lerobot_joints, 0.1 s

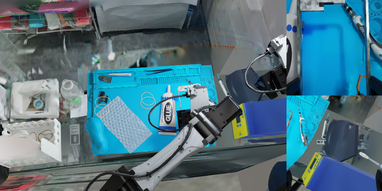R joints -28 113 120 -82 -19 -49, 397 -395 227, 37 18 -91, 41 -91 -1, 97. L joints -58 147 138 -60 -24 -55, 362 -198 65, 51 -5 -86, 0 -100 6, 77. Camera 109 -1 956, 35 -4 -93, -12 -99 0
{"right_j1.pos": -27.8, "right_j2.pos": 113.0, "right_j3.pos": 120.5, "right_j4.pos": -82.3, "right_j5.pos": -19.2, "right_j6.pos": -49.5, "right_grip.pos": 99, "left_j1.pos": -57.6, "left_j2.pos": 147.5, "left_j3.pos": 137.8, "left_j4.pos": -60.4, "left_j5.pos": -23.7, "left_j6.pos": -54.7, "left_grip.pos": 78}

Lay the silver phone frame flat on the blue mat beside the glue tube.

{"right_j1.pos": -27.8, "right_j2.pos": 113.0, "right_j3.pos": 120.5, "right_j4.pos": -82.3, "right_j5.pos": -19.2, "right_j6.pos": -49.5, "right_grip.pos": 100, "left_j1.pos": -57.7, "left_j2.pos": 147.5, "left_j3.pos": 137.7, "left_j4.pos": -60.6, "left_j5.pos": -23.6, "left_j6.pos": -54.6, "left_grip.pos": 40}
